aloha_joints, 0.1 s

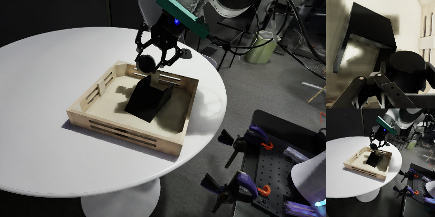R joints -89 41 85 -132 -23 150 76, 589 19 106, 31 44 -84, 86 25 45, 58. Camera 352 425 375, 27 -68 -68, -88 -46 10
[-1.559, 0.721, 1.480, -2.304, -0.396, 2.616, 1.319, 0.66]

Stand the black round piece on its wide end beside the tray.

[-1.592, 0.879, 1.448, -2.217, -0.270, 2.536, 1.284, 0.20]
